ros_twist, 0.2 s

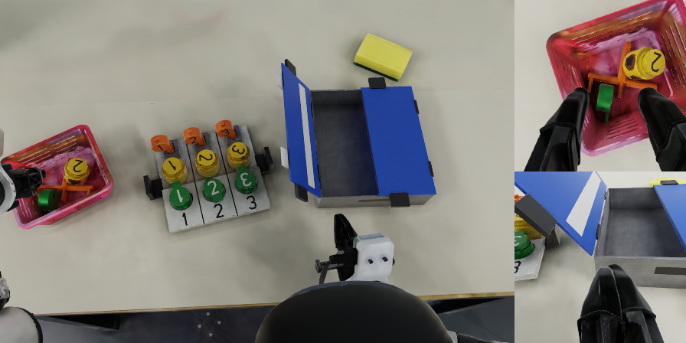R 260 -80 74, 97 16 -19, 14 -99 -10, 0. L 338 397 121, 56 10 -82, 13 -99 -4, 34. Camera 76 54 682, 41 -2 -91, -4 -100 0

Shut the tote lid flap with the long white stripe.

right_twist: {linear: {x: -0.001, y: 0.138, z: 0.021}, angular: {x: 0.10, y: -0.01, z: 0.25}}
right_gripper: {position: 0.000}
left_twist: {linear: {x: 0.000, y: 0.000, z: 0.000}, angular: {x: 0.00, y: 0.00, z: 0.00}}
left_gripper: {position: 0.034}
